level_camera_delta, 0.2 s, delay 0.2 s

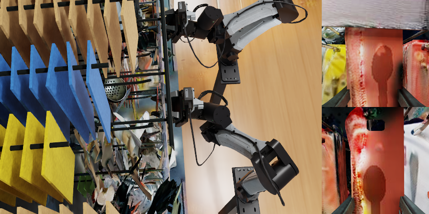R -22 1124 785, -93 -37 -5, -6 1 100, 43. L -14 1090 465, -91 -40 -6, -4 -5 100, 43. Camera 1895, 0 92 39, 100 0 0

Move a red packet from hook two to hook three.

R500500500500500500457 L492509505494499496457
